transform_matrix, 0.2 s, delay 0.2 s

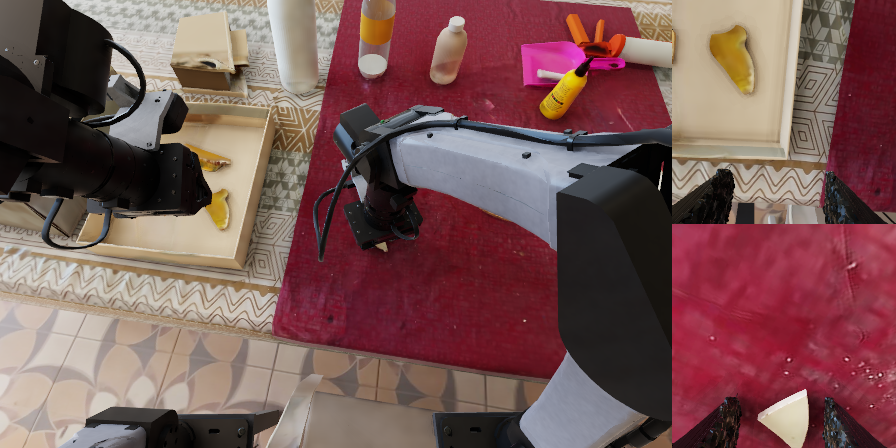R 299 -59 13, -1 0 -100, 33 -94 0, 42. L 280 190 186, 32 -17 -93, -5 -99 16, 45. Camera 61 10 552, 44 0 -90, -1 -100 0
right matrix: 0.945 0.328 -0.006 0.299 0.328 -0.945 -0.002 -0.059 -0.006 0.000 -1.000 0.013; gripper: 0.042
left matrix: 0.945 -0.052 0.323 0.280 0.005 -0.985 -0.172 0.190 0.327 0.164 -0.931 0.186; gripper: 0.045

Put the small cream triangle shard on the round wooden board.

right matrix: 0.945 0.328 -0.014 0.297 0.328 -0.945 -0.002 -0.060 -0.014 -0.003 -1.000 0.011; gripper: 0.031
left matrix: 0.945 -0.052 0.322 0.280 0.005 -0.985 -0.172 0.190 0.326 0.164 -0.931 0.186; gripper: 0.046
